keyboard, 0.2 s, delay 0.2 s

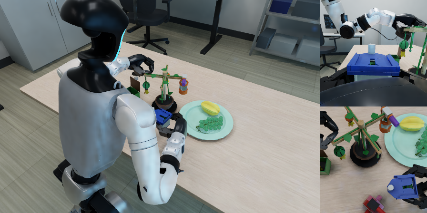R 4 577 543, -77 -3 63, 63 -2 77, 47, tips -36 55 134, -38 110 127, -59 42 53. L -43 517 774, 79 34 -51, 57 -10 82, 0, tips 22 82 114, 22 89 117, 54 44 49. Camera 694, 0 68 73, 100 0 0

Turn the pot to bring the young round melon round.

R> x47 L> a2 s5 q1
